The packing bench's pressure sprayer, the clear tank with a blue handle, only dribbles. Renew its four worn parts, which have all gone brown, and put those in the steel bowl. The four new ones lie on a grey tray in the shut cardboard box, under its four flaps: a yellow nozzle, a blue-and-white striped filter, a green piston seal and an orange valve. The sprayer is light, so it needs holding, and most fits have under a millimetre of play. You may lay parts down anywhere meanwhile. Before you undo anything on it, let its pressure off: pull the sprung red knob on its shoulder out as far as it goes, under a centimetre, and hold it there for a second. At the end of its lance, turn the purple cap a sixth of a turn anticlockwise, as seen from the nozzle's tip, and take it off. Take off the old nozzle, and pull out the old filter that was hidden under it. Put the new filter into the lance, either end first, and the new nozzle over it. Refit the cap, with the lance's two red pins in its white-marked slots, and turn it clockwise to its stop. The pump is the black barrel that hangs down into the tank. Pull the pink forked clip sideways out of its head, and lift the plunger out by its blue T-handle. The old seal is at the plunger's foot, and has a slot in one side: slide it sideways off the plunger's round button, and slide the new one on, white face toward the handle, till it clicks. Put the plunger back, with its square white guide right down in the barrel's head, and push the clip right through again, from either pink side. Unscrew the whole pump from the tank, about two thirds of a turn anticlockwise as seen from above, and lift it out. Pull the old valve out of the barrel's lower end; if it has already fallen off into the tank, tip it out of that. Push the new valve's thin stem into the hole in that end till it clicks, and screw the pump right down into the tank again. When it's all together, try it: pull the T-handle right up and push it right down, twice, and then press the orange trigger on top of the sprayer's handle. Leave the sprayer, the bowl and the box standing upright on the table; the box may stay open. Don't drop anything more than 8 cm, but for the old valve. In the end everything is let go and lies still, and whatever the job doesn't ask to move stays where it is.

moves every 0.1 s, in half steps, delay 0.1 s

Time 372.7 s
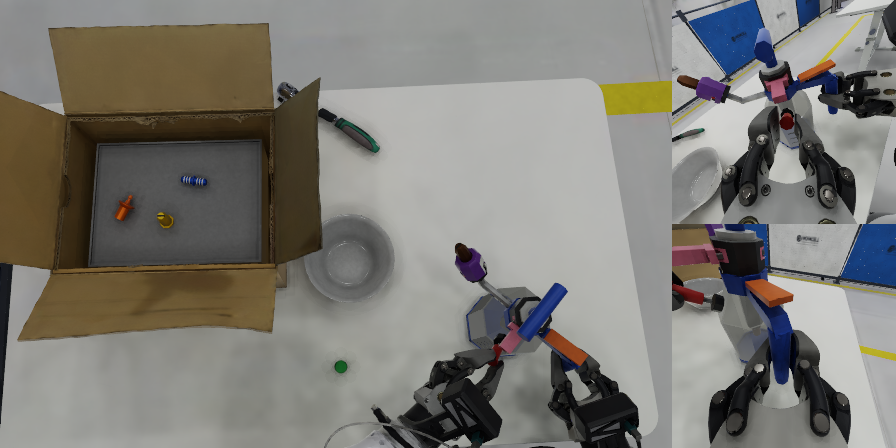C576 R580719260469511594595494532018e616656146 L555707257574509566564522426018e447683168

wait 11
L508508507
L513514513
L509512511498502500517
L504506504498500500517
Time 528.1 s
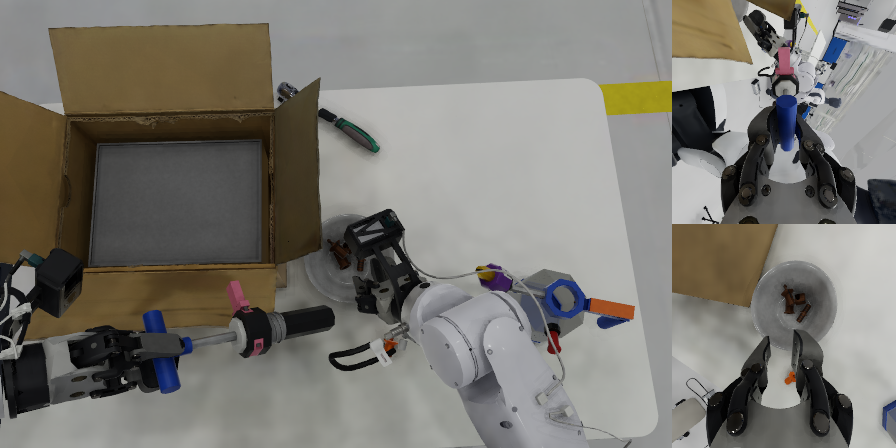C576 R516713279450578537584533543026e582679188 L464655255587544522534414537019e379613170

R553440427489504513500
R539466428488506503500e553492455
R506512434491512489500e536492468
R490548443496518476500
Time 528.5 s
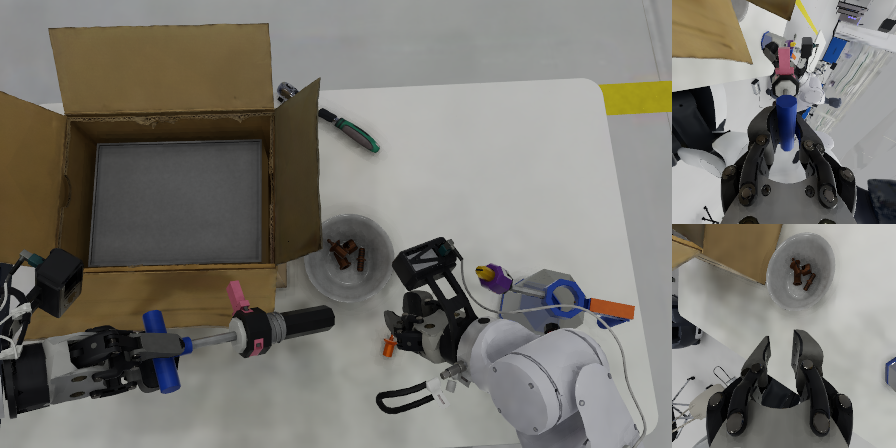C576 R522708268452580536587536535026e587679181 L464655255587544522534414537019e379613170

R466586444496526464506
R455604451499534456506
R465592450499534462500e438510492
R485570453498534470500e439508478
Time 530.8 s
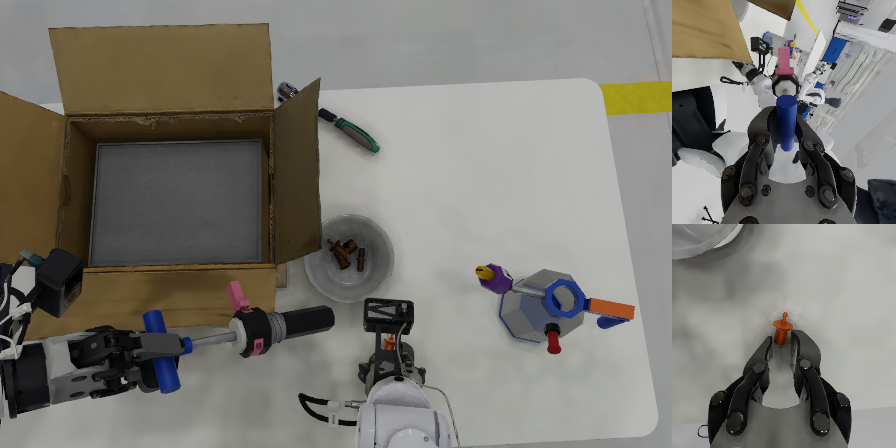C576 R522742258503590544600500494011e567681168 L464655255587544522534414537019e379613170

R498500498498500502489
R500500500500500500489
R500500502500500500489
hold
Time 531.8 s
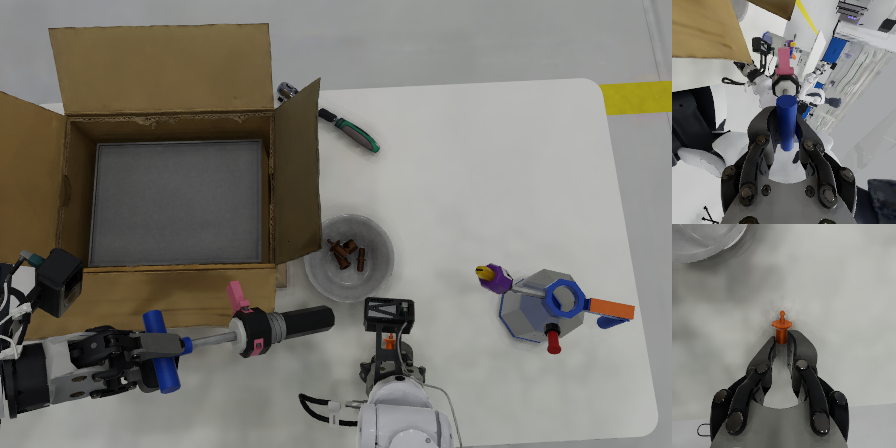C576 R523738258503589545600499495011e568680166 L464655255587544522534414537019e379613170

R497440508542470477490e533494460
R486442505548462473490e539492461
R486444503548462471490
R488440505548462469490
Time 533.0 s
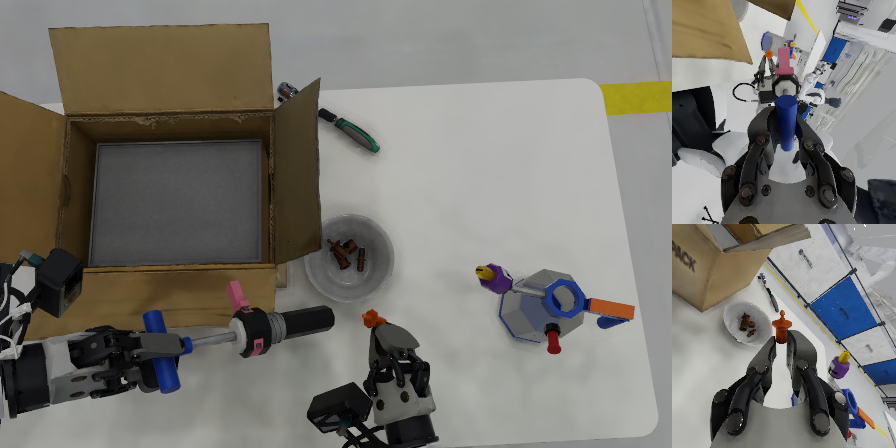C576 R516695267472508596564427524011e600675168 L464655255587544522534414537019e379613170

R483424517552464473490
R477444508535474482490
R476462502519488489490e501500510
R480480497506494496490e492504497
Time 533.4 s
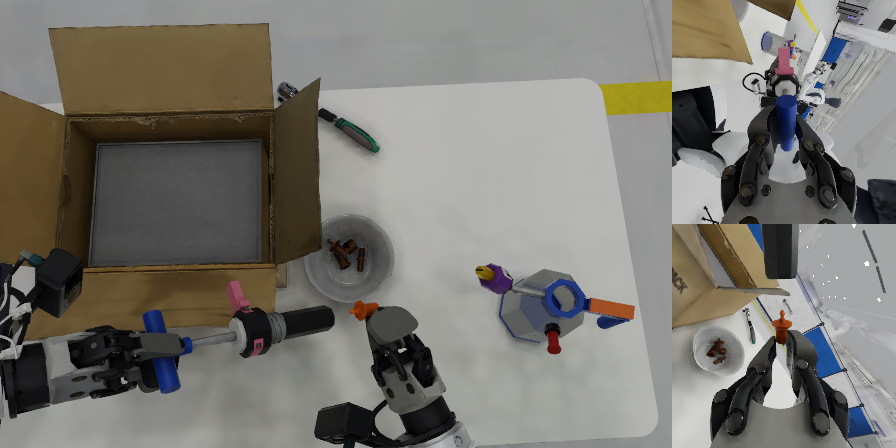C576 R511684269455489589549414514011e607672174 L464655255587544522534414537019e379613170

R492488499
hold
hold
hold
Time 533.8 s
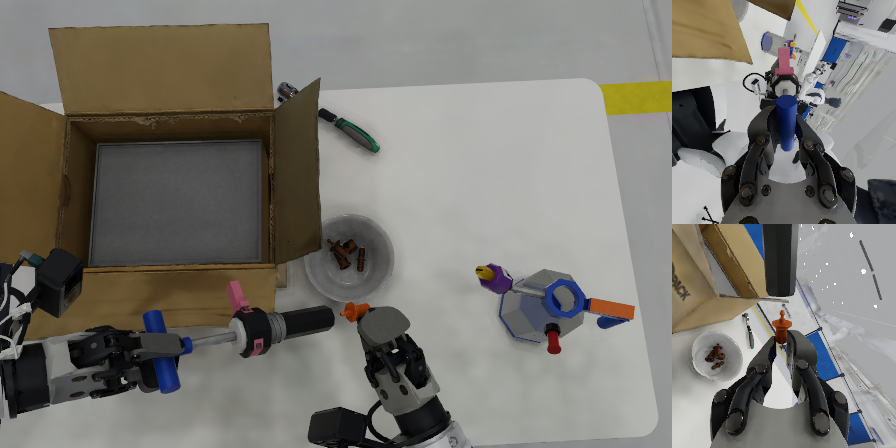C576 R510682269454488588549414514011e605673174 L464655255587544522534414537019e379613170

R488492495502502496490
R477486490503502492490
R473482490
R475484490
R469482490
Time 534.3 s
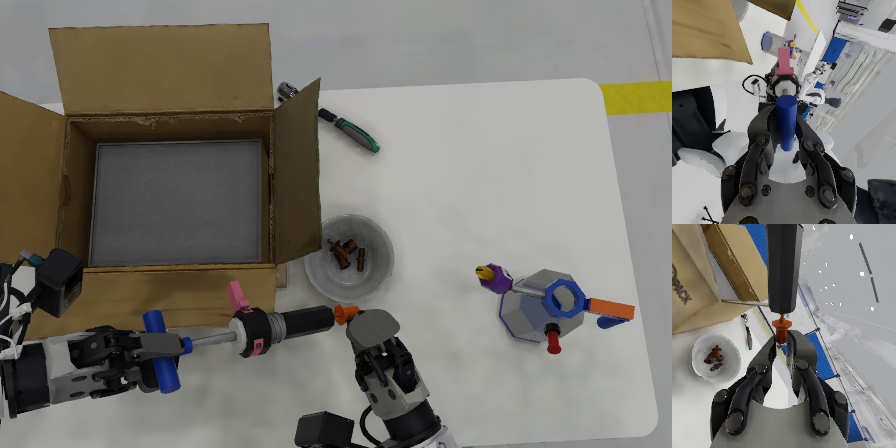C576 R506680268455489589546412513011e603674173 L464655255587544522534414537019e379613170

R461476489
R455470487
R453468485
R457470487
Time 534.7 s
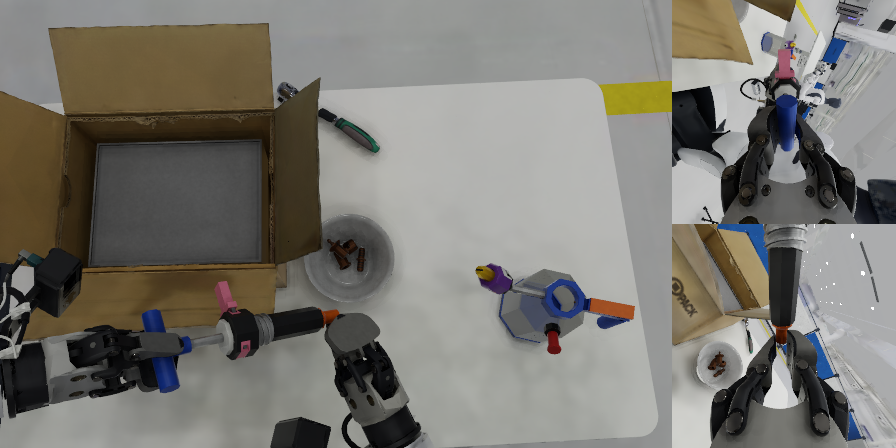C576 R499676266455490589545412512011e598676173 L464655255587544523534414537019e379613170

R463474487
R471480490
R474482492
R484488495
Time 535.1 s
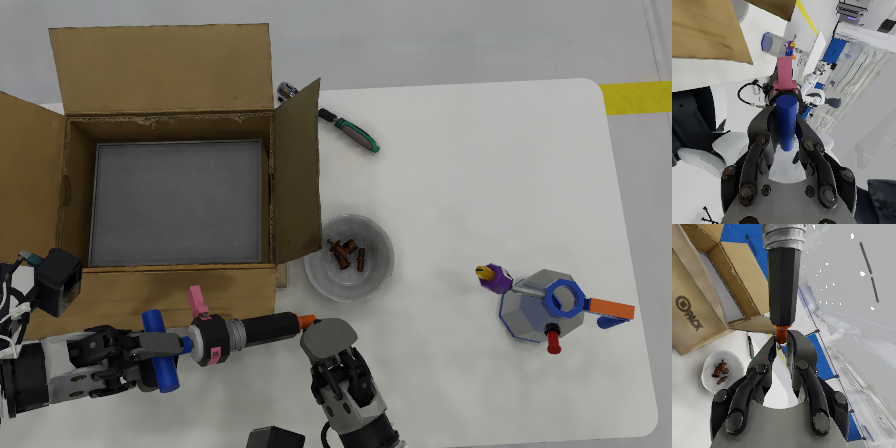C576 R494673264455490589546412513011e593678173 L464655255587544523534414537019e379613170

R490492495
R492492493
R492492493
R492494495
R492494495
R492492493
R492494493
R492494495
R492494495
R492494493
R492494493
R492494493
R496496496
R500498496
R500498496500498500526
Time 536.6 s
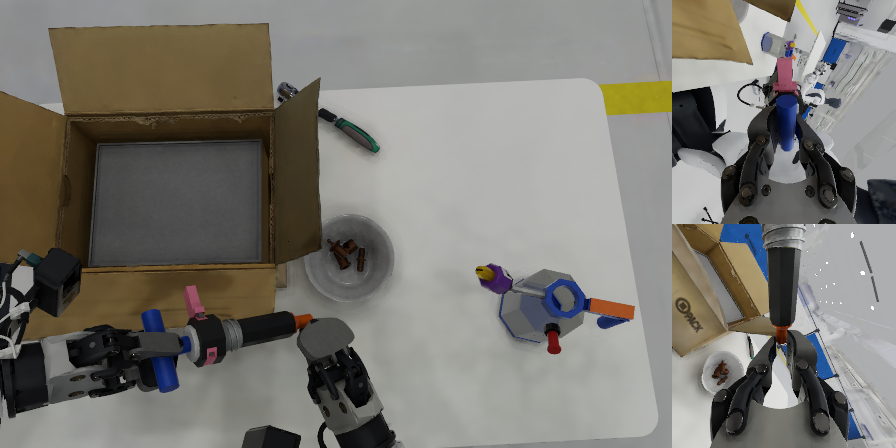C576 R494673264455490589546412513011e593678173 L463654255587544523534414537019e379613170

R500498498500500500526
R500498500500500500520
hold
hold
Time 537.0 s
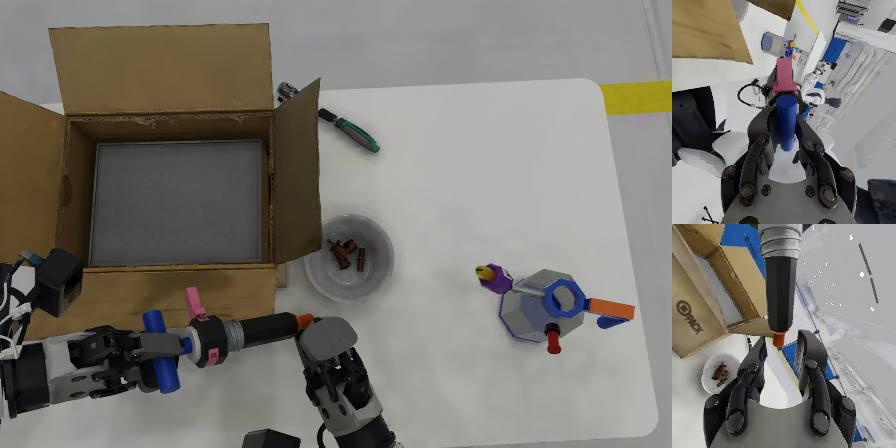C576 R493672264455489589546412513035e594677172 L464655255587544522534414537019e379613170

R502504500
hold
R518506475
R533510450
R561522456490498505500
R586530476483496509500
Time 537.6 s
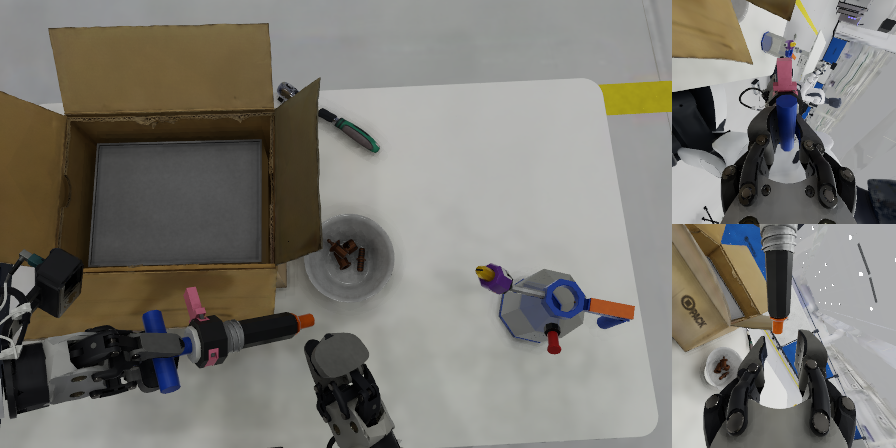C576 R502675257454492589549414517035e604672169 L464655255587544522534414537019e379613170

R613534494481496511500
R623540496479494511500
R629542495479494511500
R629542493481494511500
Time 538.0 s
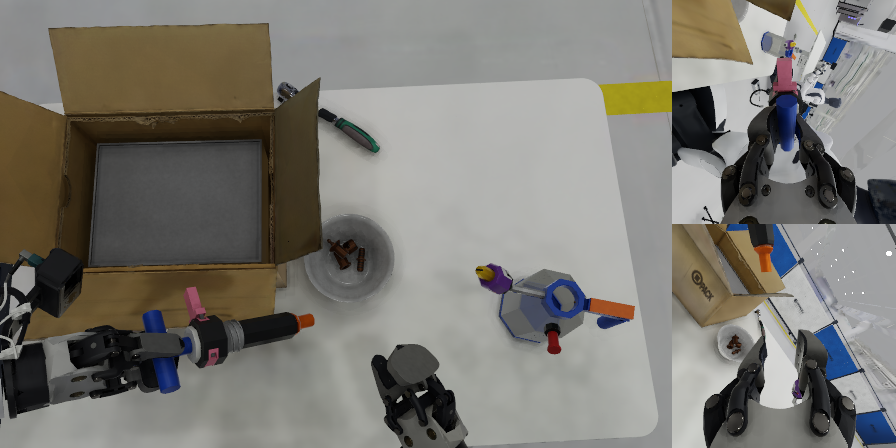C576 R522681256452499588556423530035e621660169 L464655255587544522534414537019e379613170

R627546491481492509506
R627550491481492509506
R627552493481492509506e553398512
R627554495481492511500e538412507
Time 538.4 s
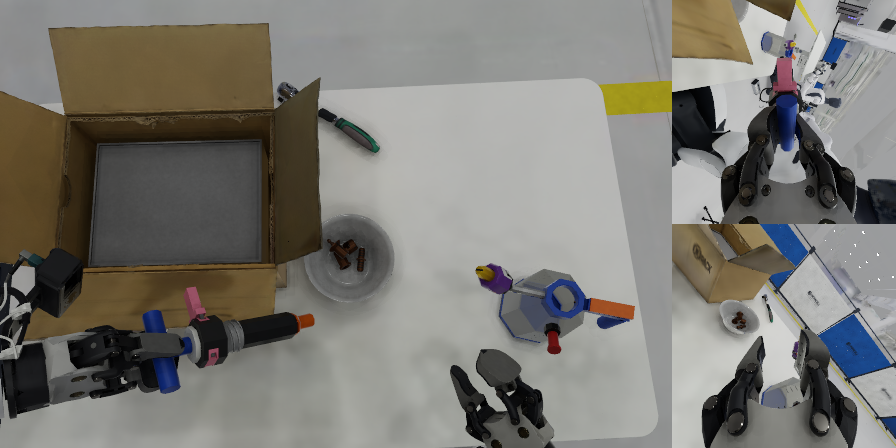C576 R547690255447505584562434543041e636640172 L464655255587544522534414537019e379613170

R629556495481494513500
R629558495481494513500
R626558499481492513505
R626558503479492515505
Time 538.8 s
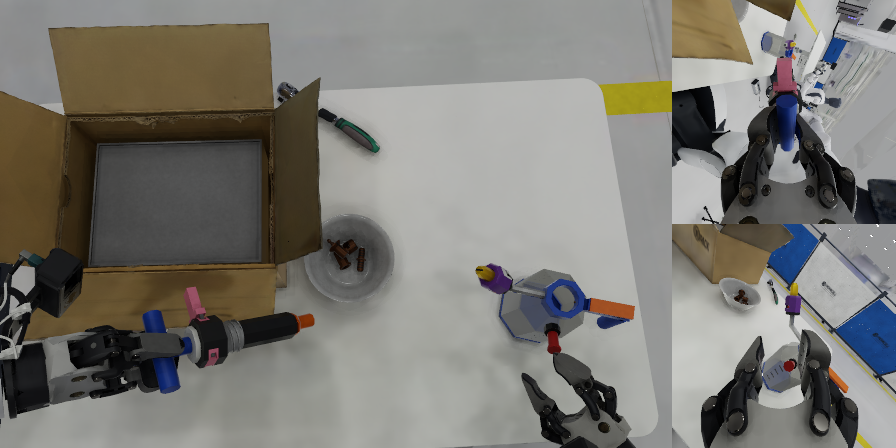C576 R571700254441509580567450555044e641629174 L464655255587544522534414537019e379613170

R626556511479494519506
R625556517479494521500
R618554536476496524500
R611552552474498528500
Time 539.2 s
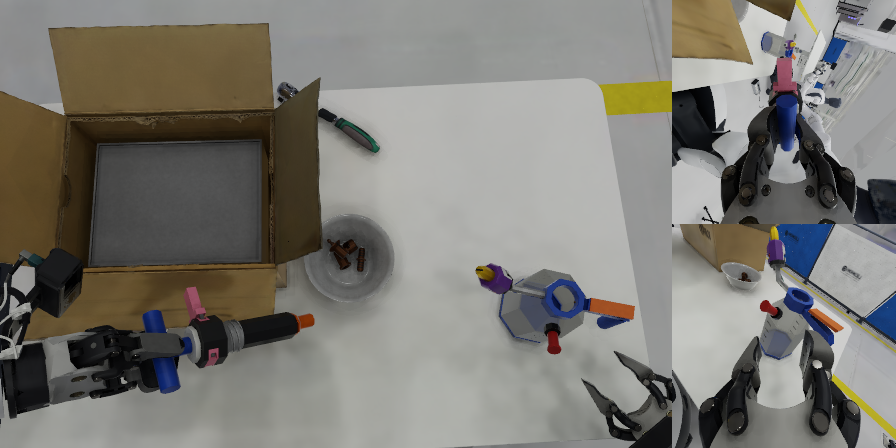C576 R594712256434513574569474567050e639632175 L464655255587544522534414537019e379613170

R578536557480498527500
R552526558485500521500
R522510538493502512500
R509500519
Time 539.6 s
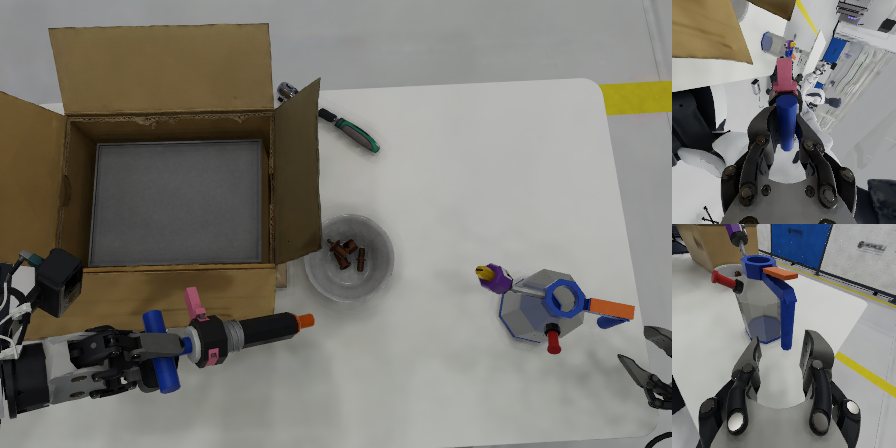C576 R606718265431512571571493570050e635643177 L464655255587544522534414537019e379613170

hold
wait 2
R479504521500500500492
R459508539500500500492
R447504548502500502490
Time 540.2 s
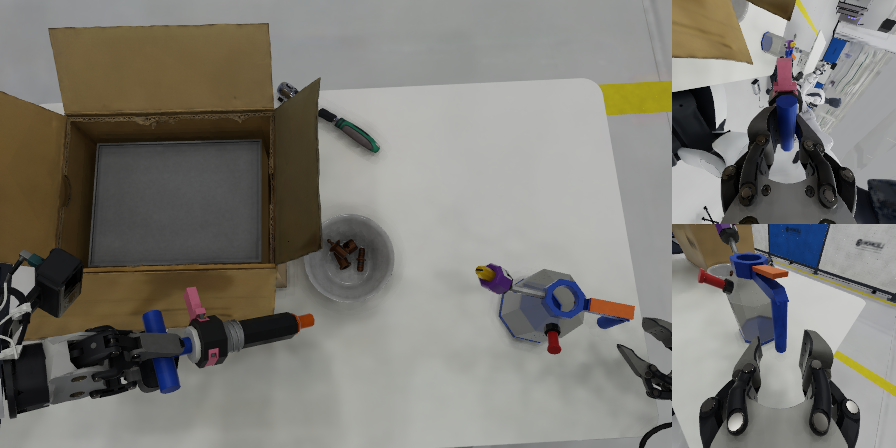C576 R602719268431513572571493570043e634645179 L464655255587544522534414537019e379613170

R449502549502500502495
R468500530502500502460
R487498513502498502461
R498500502500498500474
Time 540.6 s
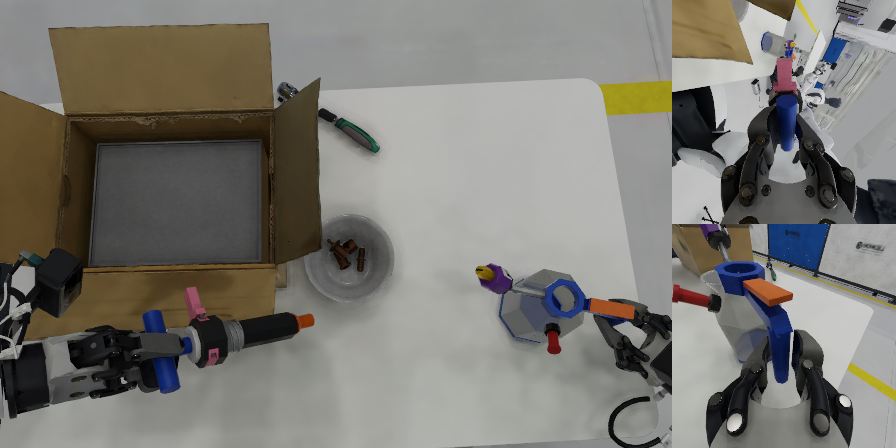C576 R596719274431511572571493570018e631649181 L464655255587544522534414537019e379613170

R500500500500500500483
R500500500500500500483
R500500500500500500483
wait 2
R490482499499494490490
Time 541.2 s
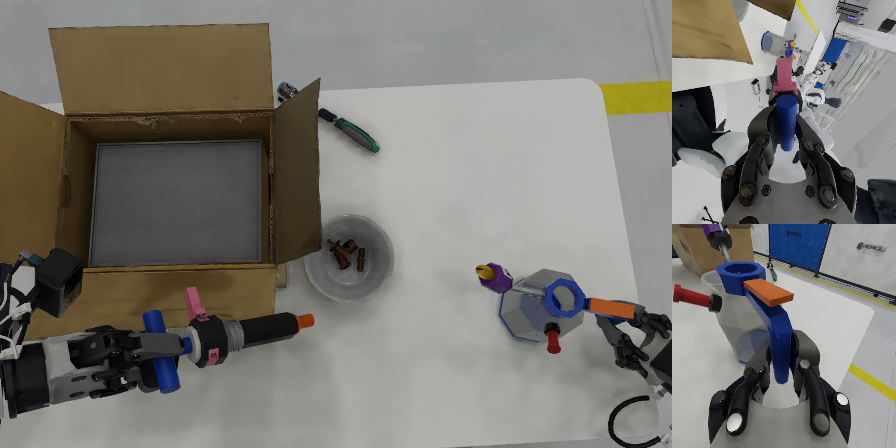C576 R596719274431511571571493570018e632647181 L464655255587544522534414537019e379613170

R480462501497488478490
R472450502496480468490
R466448502496476464490
R462448501500474464490
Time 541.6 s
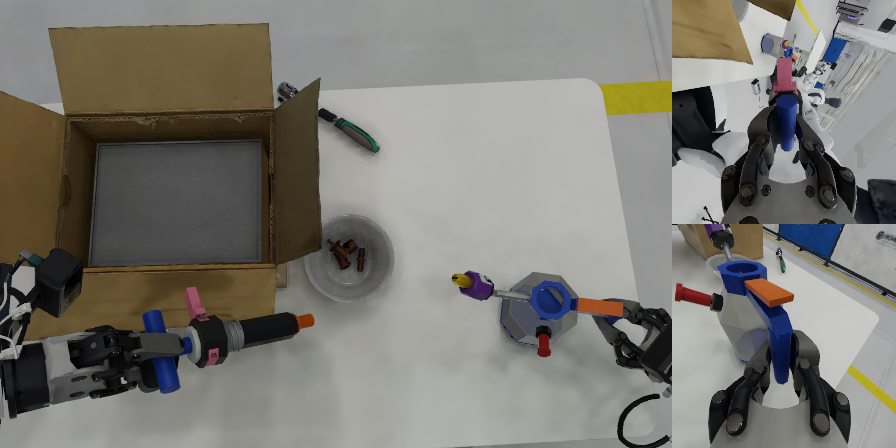C576 R590713274427532561558481579017e638634182 L464655255587544522534414537019e379613170

R460452499500474466490
R458458497502476464490 L534514498502500504490
R456460497504476464490 L569528495501500508490
R452464493506474464490 L600538481501504510490
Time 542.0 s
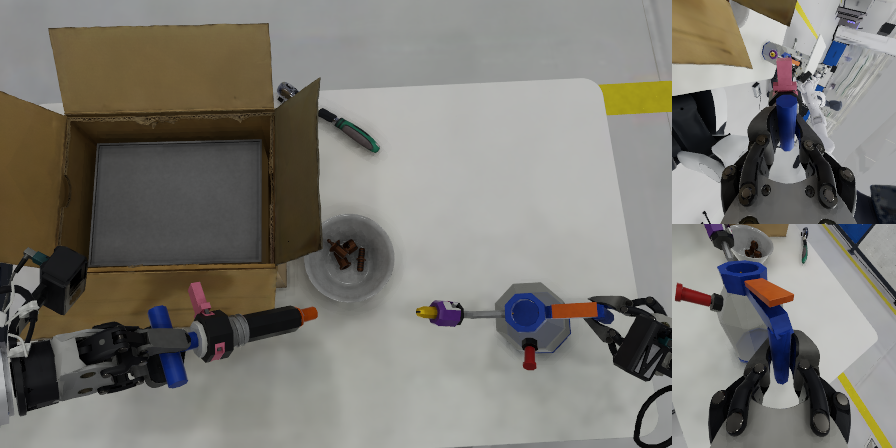C576 R583708273429549550539470587017e642623184 L469657256585547524537414537019e379614174

R453468489509474462490 L606540479501506510490
R453472485508476464490 L608542473499508510490
R453478483510476467490 L608544473499508512490
R465488488507482478490 L606544473501508512490
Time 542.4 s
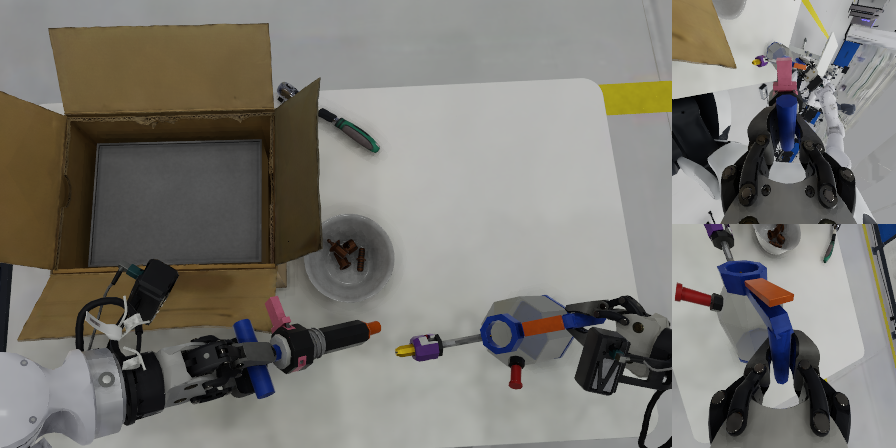C576 R575705269437566541514458590017e642616185 L490666253581554523545418535019e382619187

R474494494505488488490 L606544475503508512490
R488502501504496494490 L606546481503508512490
R490504503 L605548483503510512490
R494504504 L593544492505508512490
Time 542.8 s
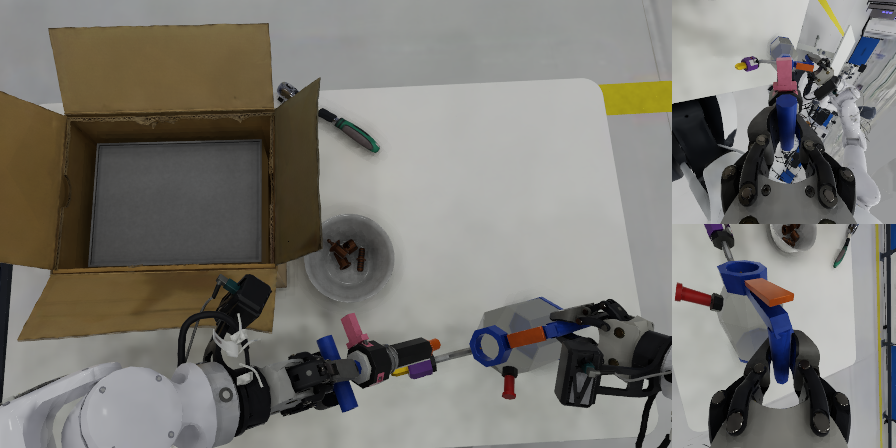C576 R573705268439569539507455589017e642616186 L511675250577560520554421530019e390625205

L580540497505506510490
L546522499502504506490
L514508499
L498502504
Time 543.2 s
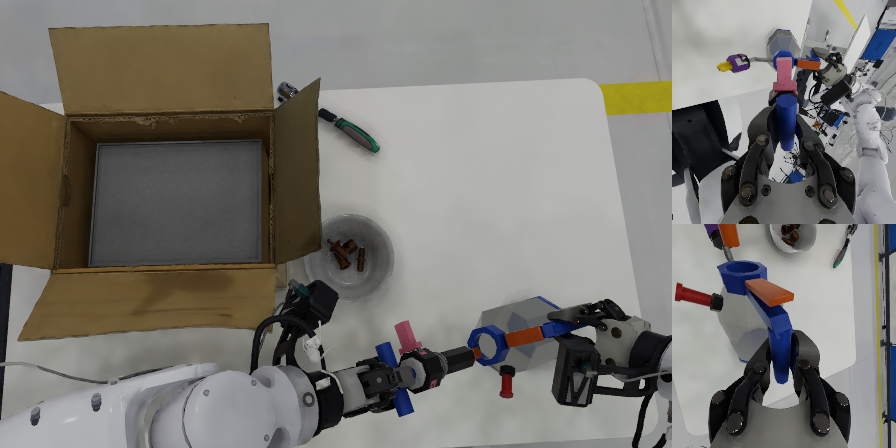C576 R572706268439569539508456589017e642617185 L521680249575564519558424527019e399629216

hold
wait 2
L513508509500502498490
L525518518
L531526516498500500490
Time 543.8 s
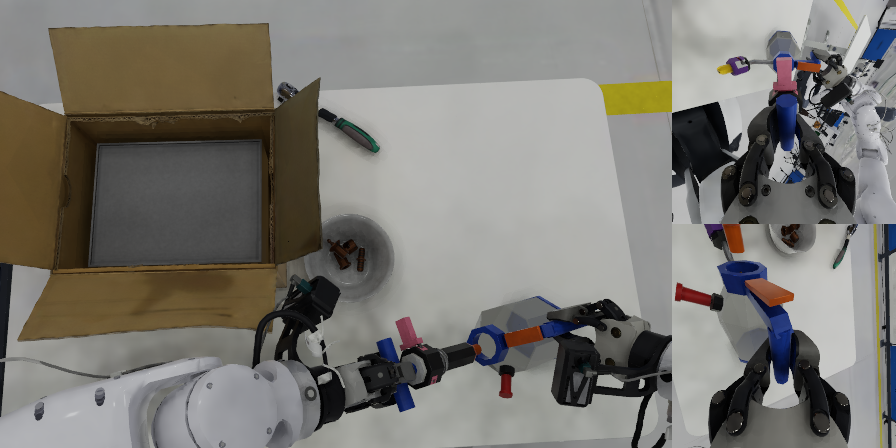C576 R572706268439569539508456589017e642618185 L524681251575563519558423526019e401630217

L530530508
L532532506496498498490
L532532508494496498490
L539540511486486497490
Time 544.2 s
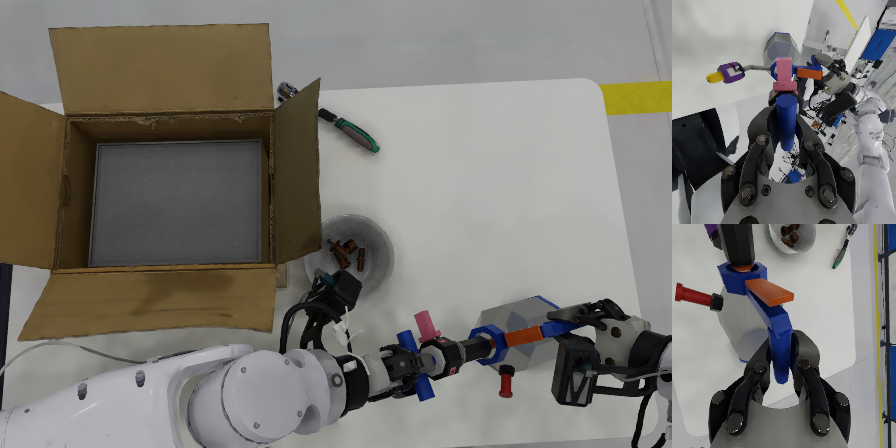C576 R572706268439568539508455589017e642617185 L530687253575563518557423529019e408635221

L547548513478480495490
L547546509476480492490
L541538513478480493490
L524520508488488495490
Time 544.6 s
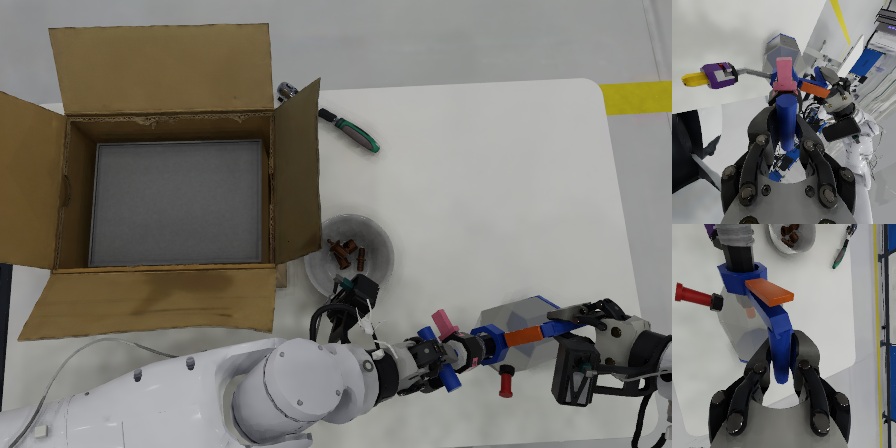C576 R572706268439568539508455589017e642617185 L539696256575563519549427548019e415642223

L508506503
hold
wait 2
L502502500500498500490
L506502498498498502490
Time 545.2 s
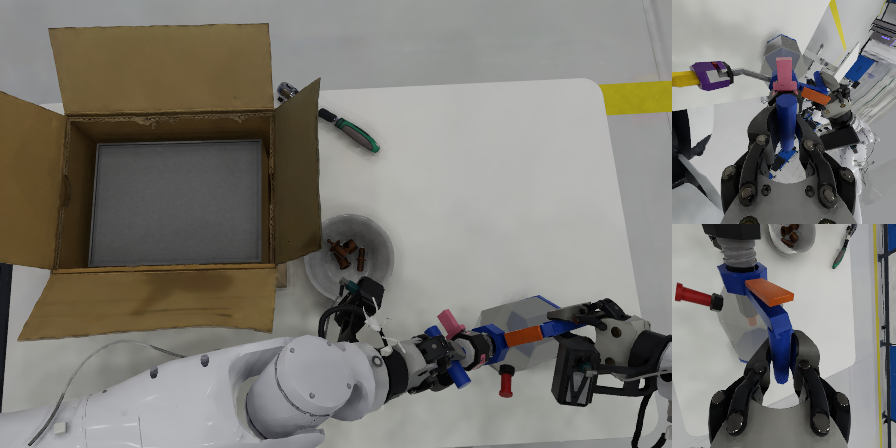C576 R572705268439568540508455589017e642617185 L540697256575563520547427550019e417645223

L508504499486488499490
L506504498476478494490
L504504500472474492490
L506502500473474490490
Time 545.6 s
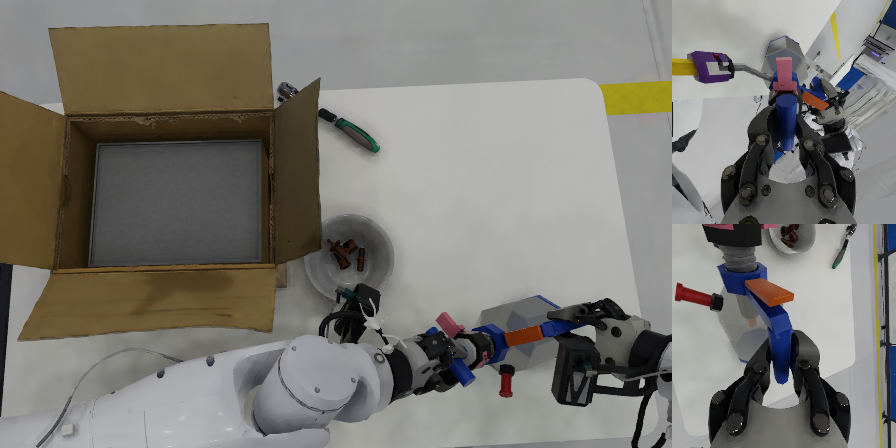C576 R572705268439568540508455589017e642617185 L541698256575563521535436568019e418648221

L508502503474474492490
L506504500474474492490
L506502498484486495490
hold
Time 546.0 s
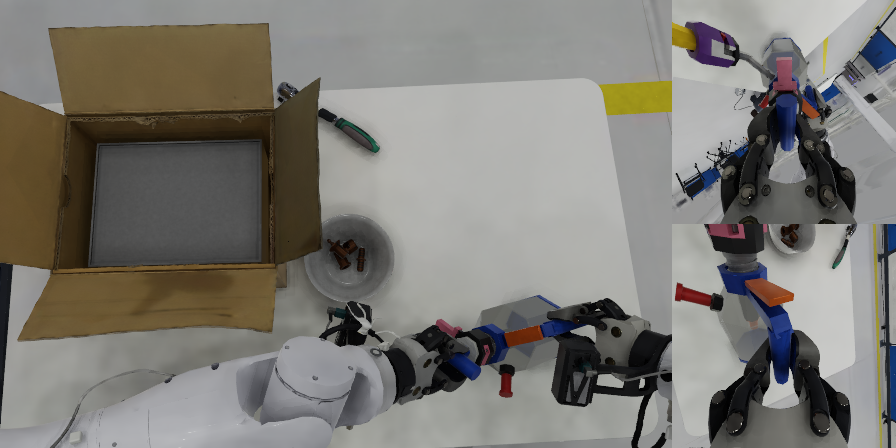C576 R572705268439568540508455589017e642617185 L542698256574563522523445580019e419652219

hold
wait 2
L508506501500500498490
L516514503500498498490
L512512501
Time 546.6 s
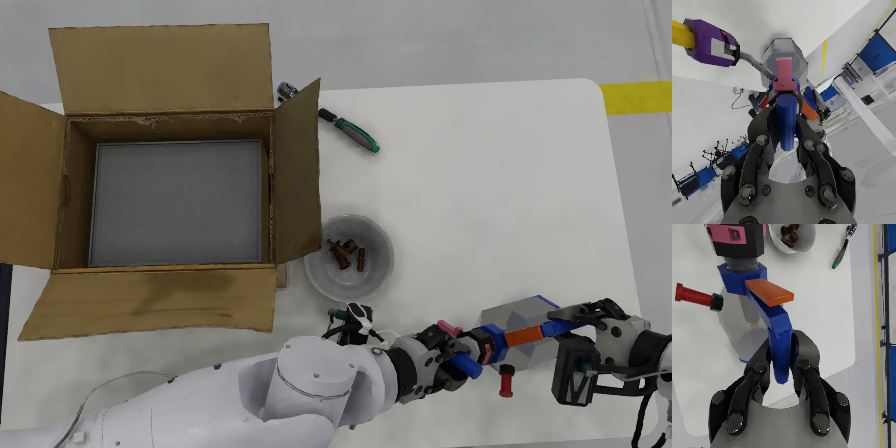C576 R572705268439568540508455589017e642617185 L543700257574563523522445581019e420653219

L506504498
hold
hold
L502500498516514503490
L502502498532530508490
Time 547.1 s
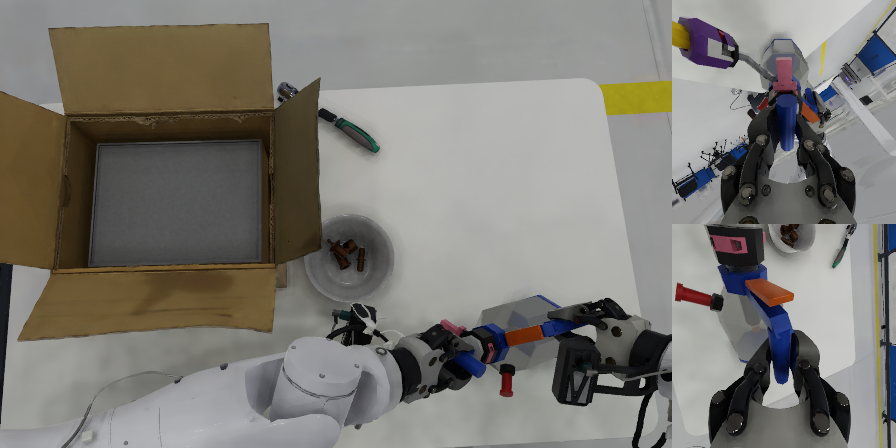C576 R573706269439569540508455589017e642617185 L544700257575562523528439574019e421651221

L502502500551550515490
L500502500565562520490
L500502498571568523490
L500502500571568523490
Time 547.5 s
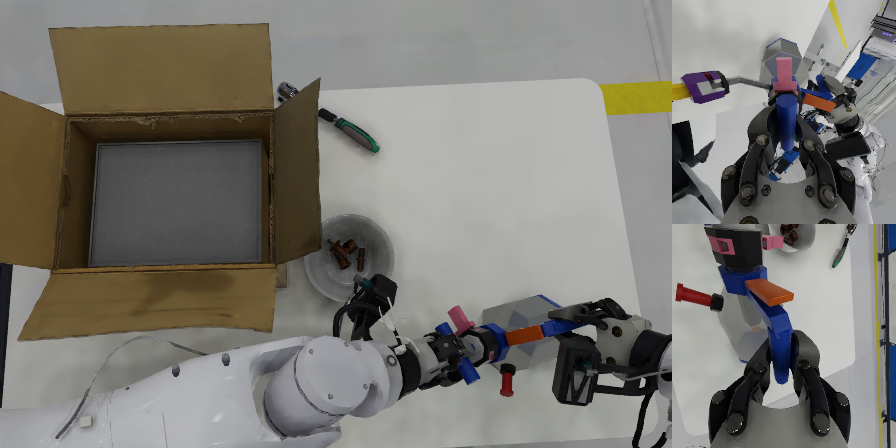C576 R572706269439569540508455589017e642617185 L544701257575563519557423529019e422642226

L500504500571568523490
L500504500573568521490
L500502502573568521490
L498502502573568523490
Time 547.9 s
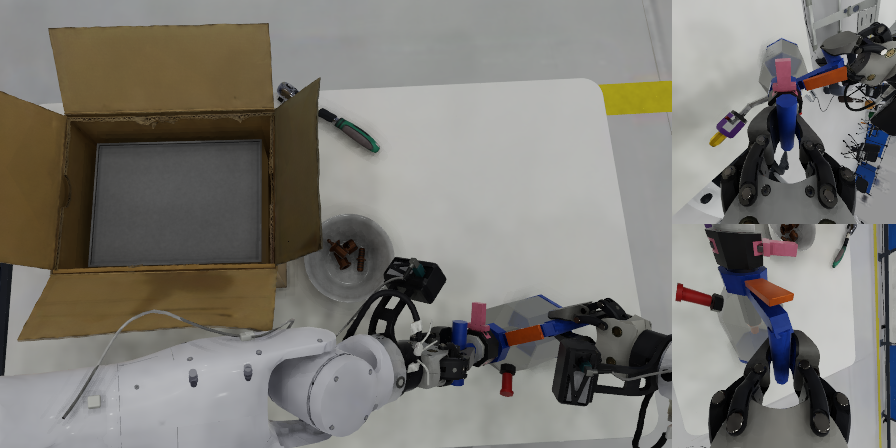C576 R573706269439569540508455589017e642617185 L544701257574565516565436459019e426628234

L498502502573568523490
L500502504573568523490
L500502504573568521490
L500500506573568521490
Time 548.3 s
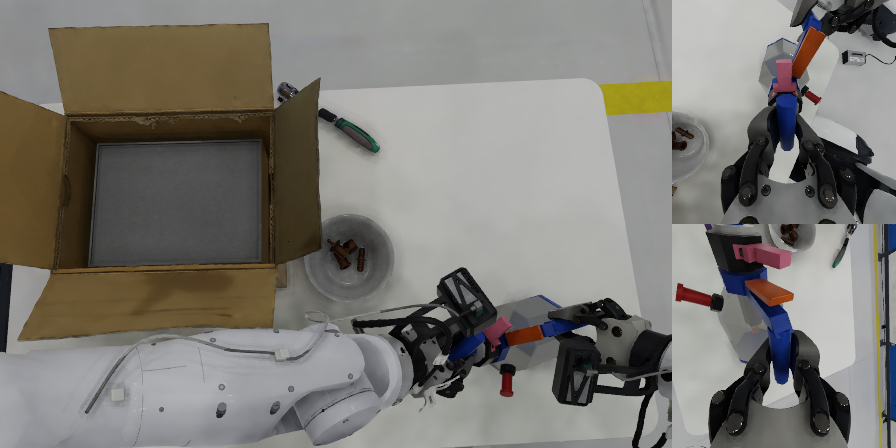C576 R573706269439569540508455589017e642617185 L544702257571569515537482409019e434614238

L500500506573568521490
L500498506575568521490
L500498504543538513490
L500498502512510503490
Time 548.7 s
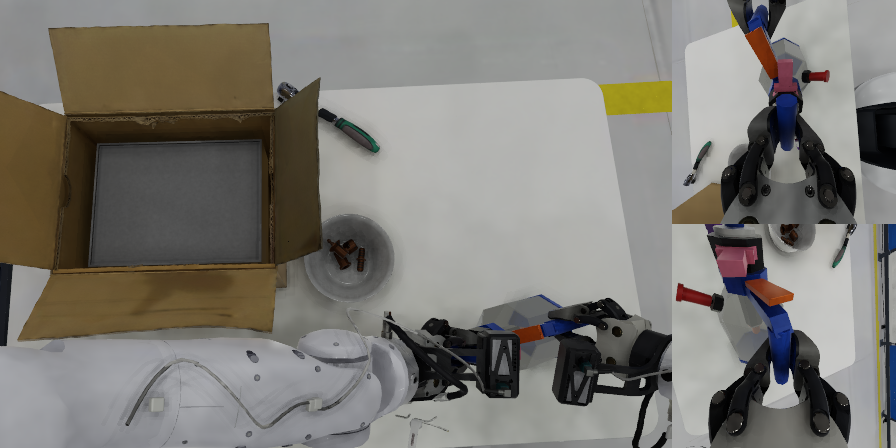C576 R572706269439569540508455589017e642617185 L544702257568572517495527404019e443603239

L502498504
L502496504
L502496504
L502496504
L502496504
L500498502
L500498502
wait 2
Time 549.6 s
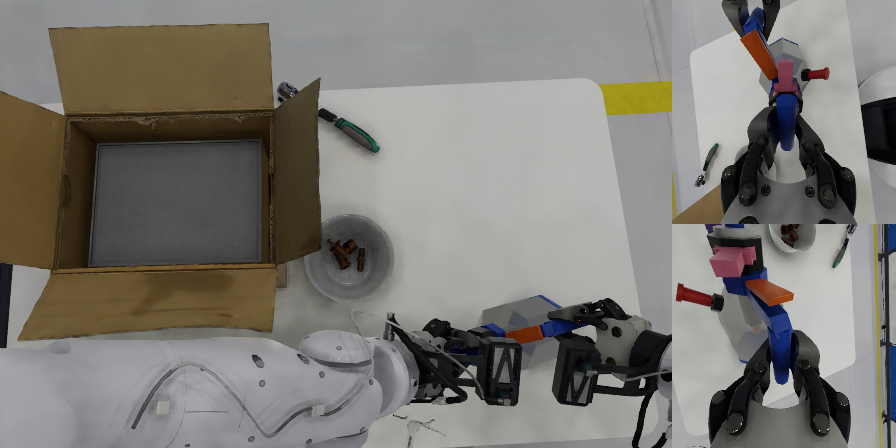C576 R572706269439569540508455589017e642617185 L544702258568571517491531405019e447599239

L502498502532528508490
L502498502561558518490
L502500502571566523490
L502500502571566521490
L500500500559554518490
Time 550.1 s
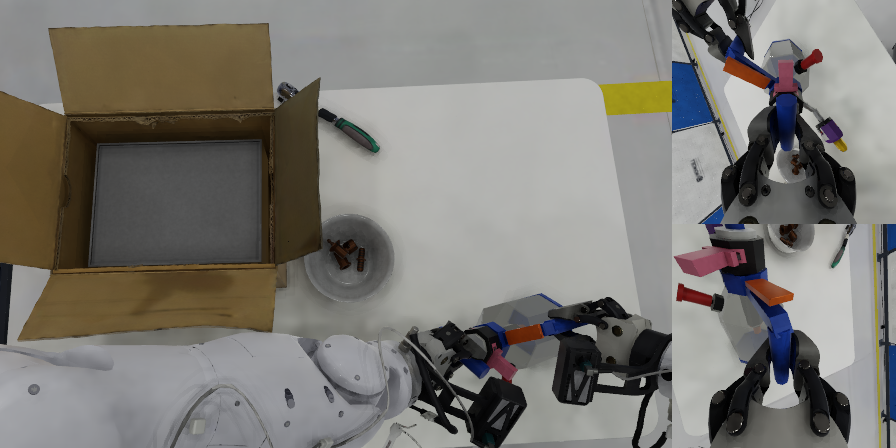C576 R573705269439568540508455589017e642617185 L544702258567572521452563438019e455593238

L500500500547544515490
L500502502541538513490e527488492
L500502502539536511490e516496495
L502500502537534511490
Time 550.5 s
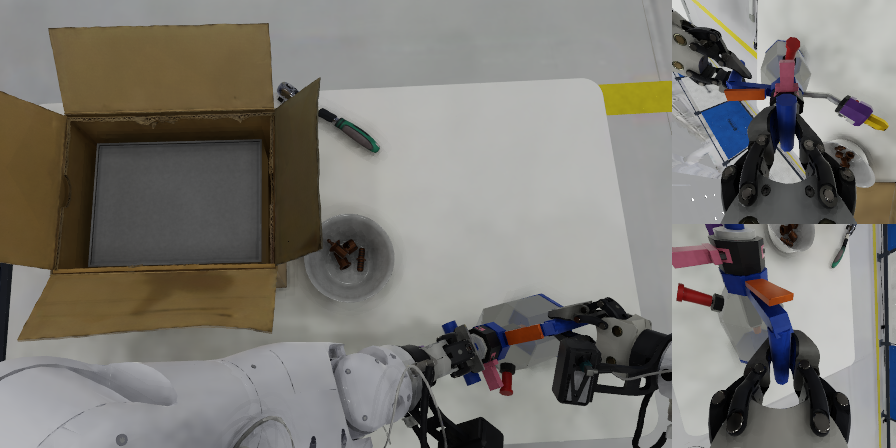C576 R572705269439568540508455589017e642617185 L544702258567571523431571482019e465587235

L502500502537534511490
L502500502535532510490e512498497
L502500500534528508490e498504502
L504500500518514503490
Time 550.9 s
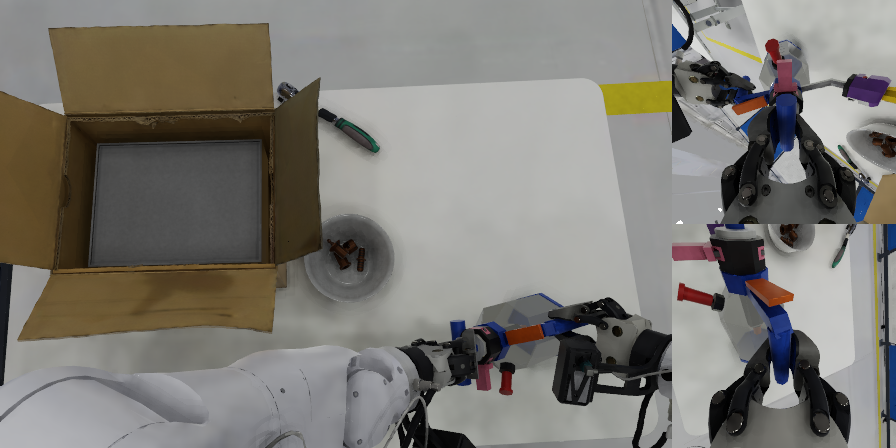C576 R573705269439568540508455589017e642617185 L544701258567570525426566513019e468586234

hold
hold
hold
L484480495
L465462488
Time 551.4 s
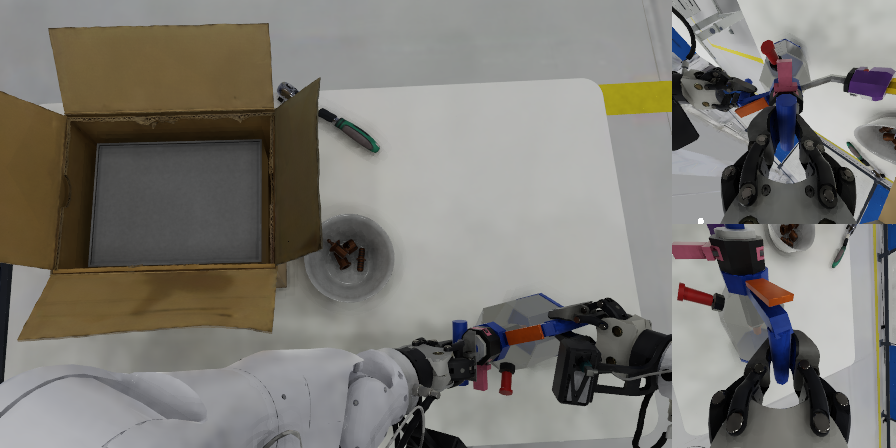C576 R571705268438568539508455589017e642617185 L543701258567570525426565515019e466585233

R506502500 L455452485e440460494
R514506503 L457452487e434464494
R512506503 L474470492
R508504501 L492490499
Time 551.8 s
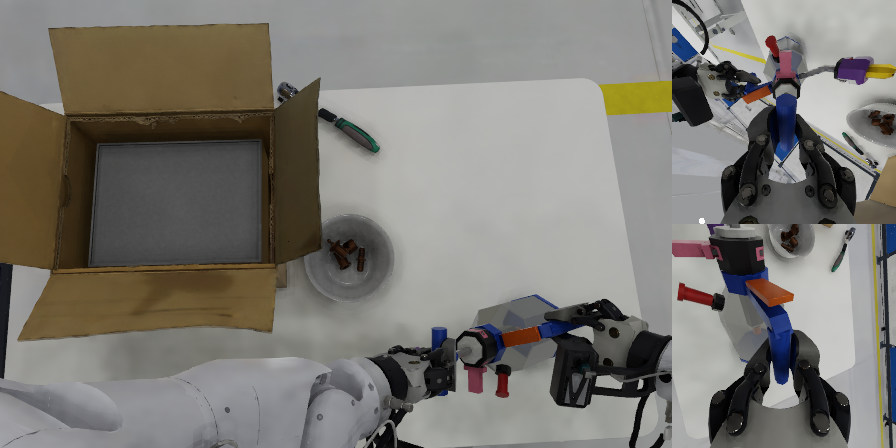C576 R571705268438568539508455589017e642617185 L535693255567570525426566515019e458579232

R504502500
hold
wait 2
L520518507
L539536513
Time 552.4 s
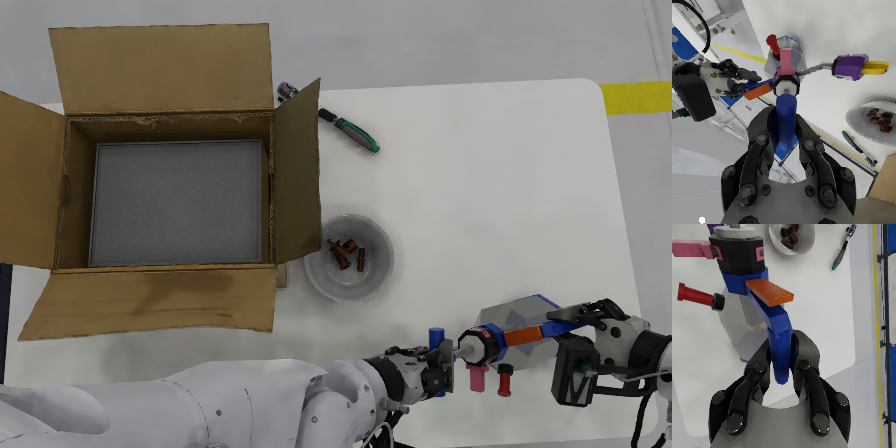C576 R573706269439569540508455589017e642617185 L538695256567569525426566515019e459582233

R496498498 L545542515
R494498498 L539538515e507554520
R494498498 L527526510e493546518
R496498500 L520516507
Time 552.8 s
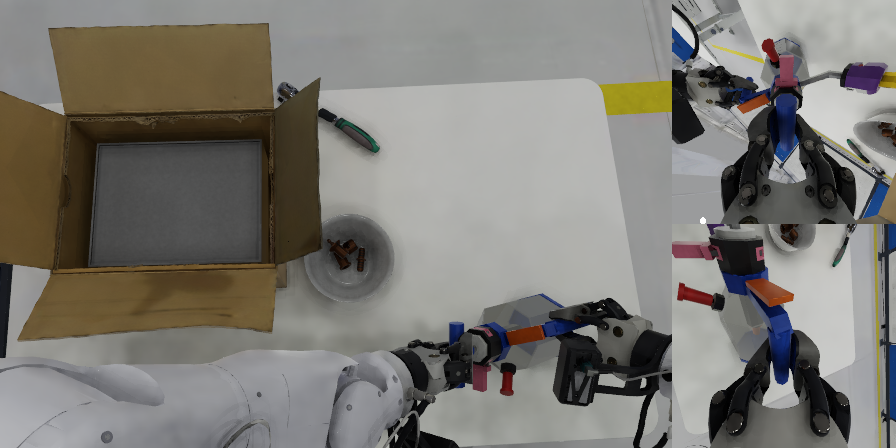C576 R573706268439569540508455589017e642617185 L544701258567570525426566516019e462588236

R496498500 L510508505
L504502502
R494498498 L482482495
R494498498 L461462487
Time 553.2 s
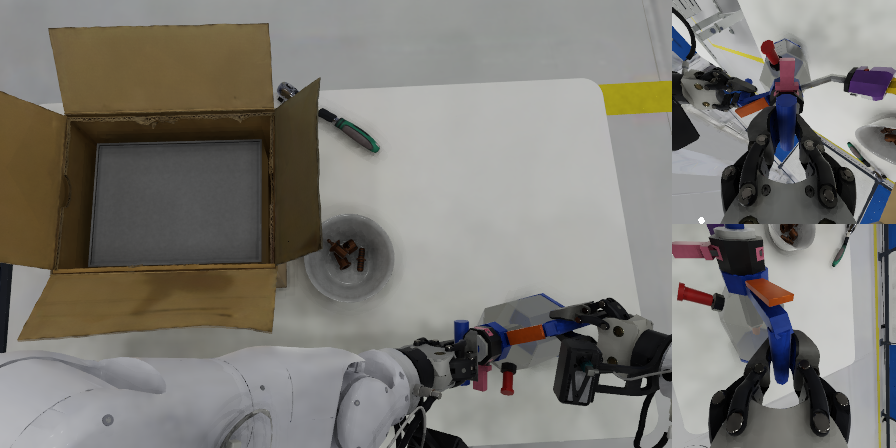C576 R572705268438568539508455589017e642617185 L543700257567570525426566515019e458587236

L451452485e447454488
R508504503 L453452485e447454484
R506502502 L472470492
R504502502 L490488497
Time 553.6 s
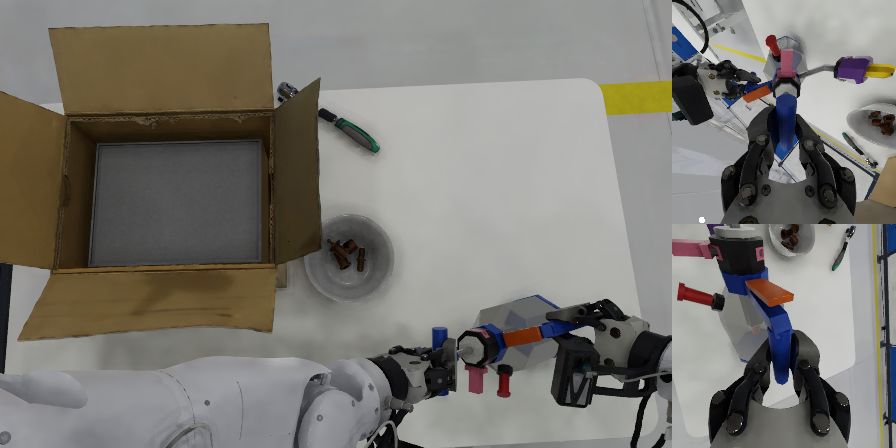C576 R572705268438568539508455589017e642617185 L536693255567569525426566515019e453582234

hold
hold
L520518507
L539538515
R496498498 L545544515
